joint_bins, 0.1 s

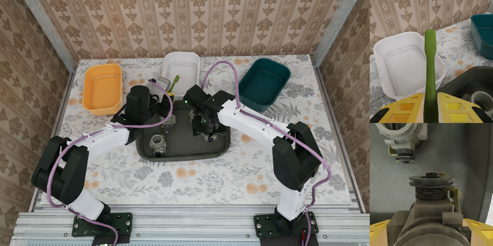R joints 39 105 86 -59 9 38, 301 -62 119, 25 2 -97, 7 -100 0, 59. L joints -29 92 51 20 5 3, 420 80 179, 79 -49 -37, -53 -85 -1, 12. Camera -154 -19 956, 50 4 -86, 1 -100 -5

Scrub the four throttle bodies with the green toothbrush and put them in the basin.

128 128 126 130 128 128 48 128 128 128 128 128 128 0
